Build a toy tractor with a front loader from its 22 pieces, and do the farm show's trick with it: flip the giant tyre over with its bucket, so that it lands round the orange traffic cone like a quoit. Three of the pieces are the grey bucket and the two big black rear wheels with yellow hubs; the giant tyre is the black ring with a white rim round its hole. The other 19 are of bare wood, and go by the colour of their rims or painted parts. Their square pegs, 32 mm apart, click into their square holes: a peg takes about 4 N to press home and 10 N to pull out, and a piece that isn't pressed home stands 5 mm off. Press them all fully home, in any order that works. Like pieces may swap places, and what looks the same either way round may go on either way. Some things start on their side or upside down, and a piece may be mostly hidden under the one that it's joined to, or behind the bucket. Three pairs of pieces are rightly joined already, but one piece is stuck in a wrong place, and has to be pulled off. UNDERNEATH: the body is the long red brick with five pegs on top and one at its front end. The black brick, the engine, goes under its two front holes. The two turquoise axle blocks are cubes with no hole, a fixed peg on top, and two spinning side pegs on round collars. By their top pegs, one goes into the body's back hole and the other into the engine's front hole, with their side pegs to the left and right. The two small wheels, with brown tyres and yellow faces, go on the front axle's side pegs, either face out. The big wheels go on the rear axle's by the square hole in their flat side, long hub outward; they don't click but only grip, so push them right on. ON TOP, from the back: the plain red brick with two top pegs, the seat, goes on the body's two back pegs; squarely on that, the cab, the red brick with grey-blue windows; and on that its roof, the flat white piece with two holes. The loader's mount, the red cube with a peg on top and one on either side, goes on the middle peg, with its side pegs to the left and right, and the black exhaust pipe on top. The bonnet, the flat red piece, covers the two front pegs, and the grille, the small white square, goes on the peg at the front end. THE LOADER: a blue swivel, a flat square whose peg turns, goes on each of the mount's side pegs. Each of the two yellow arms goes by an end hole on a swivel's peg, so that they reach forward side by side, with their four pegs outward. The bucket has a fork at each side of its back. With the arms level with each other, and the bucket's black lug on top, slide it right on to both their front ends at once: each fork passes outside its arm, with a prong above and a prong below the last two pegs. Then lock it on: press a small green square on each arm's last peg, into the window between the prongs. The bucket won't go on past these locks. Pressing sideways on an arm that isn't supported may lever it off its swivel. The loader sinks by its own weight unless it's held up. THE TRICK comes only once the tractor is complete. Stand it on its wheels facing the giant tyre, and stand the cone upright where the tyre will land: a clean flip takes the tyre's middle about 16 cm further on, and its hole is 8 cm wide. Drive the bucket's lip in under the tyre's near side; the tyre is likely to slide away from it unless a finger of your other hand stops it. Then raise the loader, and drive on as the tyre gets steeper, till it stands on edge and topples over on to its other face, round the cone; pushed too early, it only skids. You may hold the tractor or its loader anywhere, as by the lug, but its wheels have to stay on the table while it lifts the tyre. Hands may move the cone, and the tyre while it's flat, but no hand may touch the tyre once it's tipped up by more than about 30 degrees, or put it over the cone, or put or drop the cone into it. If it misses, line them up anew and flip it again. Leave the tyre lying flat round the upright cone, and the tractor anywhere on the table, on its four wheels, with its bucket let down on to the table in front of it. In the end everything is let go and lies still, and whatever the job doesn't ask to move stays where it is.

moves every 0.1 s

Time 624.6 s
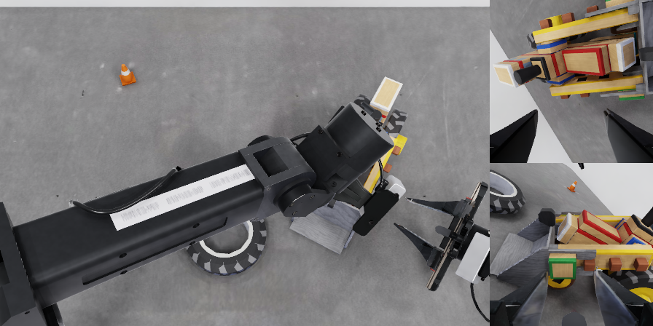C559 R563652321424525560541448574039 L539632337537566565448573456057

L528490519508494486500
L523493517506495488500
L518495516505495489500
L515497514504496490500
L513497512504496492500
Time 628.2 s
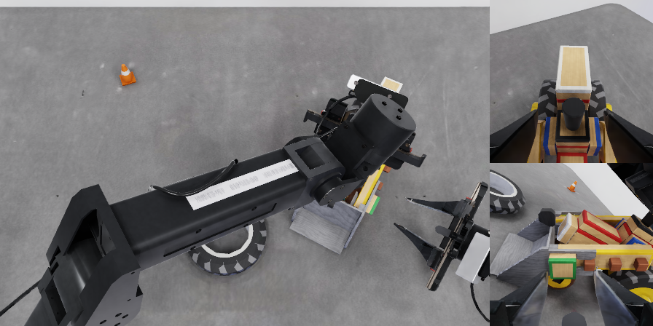C559 R563652321424525560541448574039 L553636353541549577588501452057

L508507511
L507506508
L505508506
L504508504
L503507504
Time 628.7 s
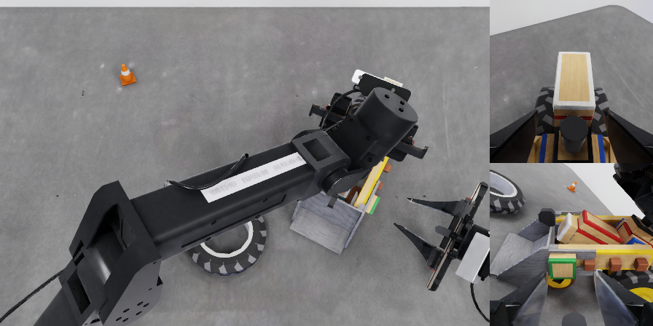C559 R563652321424525560541448574039 L555638358542548577588500452057

L504506504
L504506504
L503507504
L502506502
L501504500499501501460
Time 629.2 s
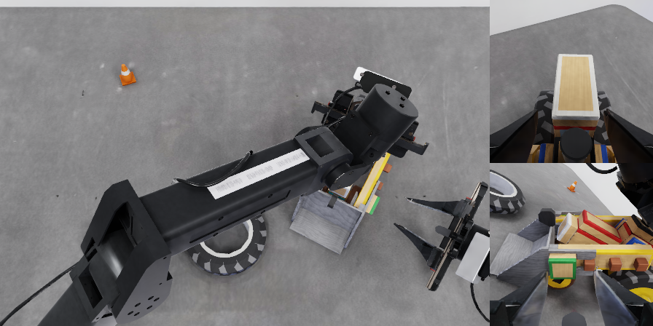C559 R563652321424525560541448574039 L556640360542549577588500452057

L501503498499501501460
L501503498499501501460
L500503498499501501469
L500503498499501501469
L500503498499501501469
L500503498
L500503499
L500503499
L500503499
L500502499
L500502499
L500503499
L500502499
hold
L500502499
hold
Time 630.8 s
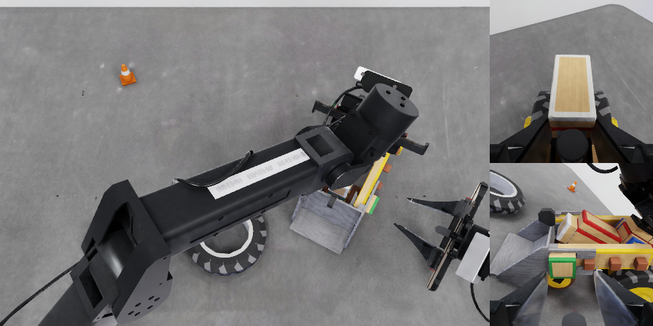C559 R563652321424525560541448574039 L557640360542549577588500452031

R505496494499502499500 L500494500
R510492489499505498500 L500486500
R512491486498505499500 L501477496500506500490
R513491486498504499500 L503469492500513500490
R512491485499503500500 L506465486501518499490
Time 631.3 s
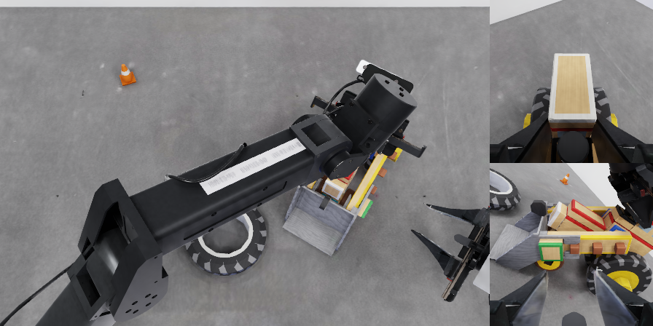C559 R568649317429528565545448572039 L556640358544556570584502445031

R510490484500503501500 L509462481502520497490
R509490485500503501500 L511460479504520495490
R509489486500503501500 L515458476505521492490
R509488485501504502500 L515457478506520491490
R510488485501505502500 L513456481507519490490
